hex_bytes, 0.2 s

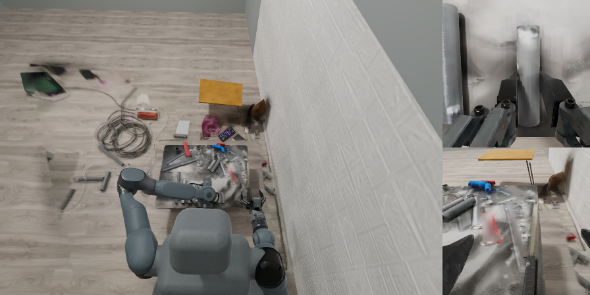R 178 1284 485, -12 32 94, 99 1 12, 101. L -61 1381 489, 0 94 33, 100 0 1, 21. Camera 1403, 1 86 51, 100 -1 0

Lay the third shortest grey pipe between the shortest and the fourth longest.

8008008008008008000007F48028117FA7FE800AC8
